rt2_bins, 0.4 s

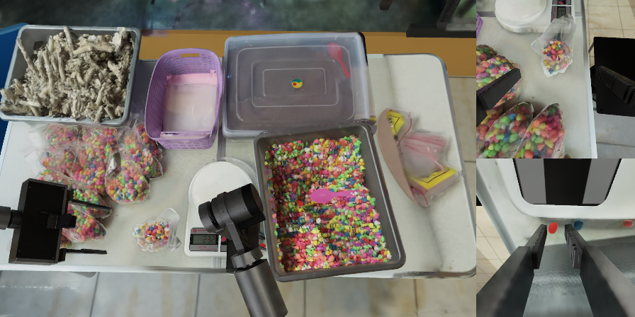R 387 -162 13, 2 -26 -96, 100 5 1, 21. L 378 191 113, 7 -65 -76, -99 -11 0, 91. Camera 239 -195 964, 35 11 -93, 8 -99 -8

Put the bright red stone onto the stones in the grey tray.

0 128 128 128 128 128 128 245 128 128 128 128 128 128 0
